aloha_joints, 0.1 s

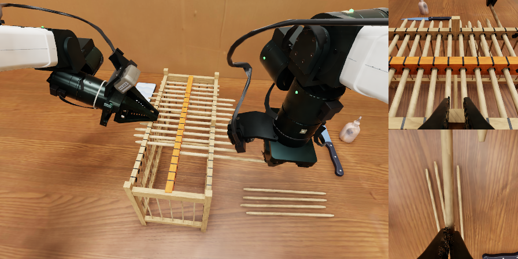R joints 19 87 76 -75 2 -70, 263 -170 174, 7 0 -100, 100 -4 7, 5. L joints -3 110 83 -62 66 89, 351 80 187, -4 -91 -42, -100 4 0, 12. Camera 23 -31 523, 66 3 -75, 7 -100 2
[-0.048, 1.920, 1.452, -1.090, 1.144, 1.555, 0.12, 0.323, 1.527, 1.333, -1.317, 0.028, -1.221, 0.05]

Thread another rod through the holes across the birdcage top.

[-0.049, 1.943, 1.463, -1.104, 1.139, 1.566, 0.00, 0.335, 1.559, 1.365, -1.332, 0.025, -1.223, 0.00]
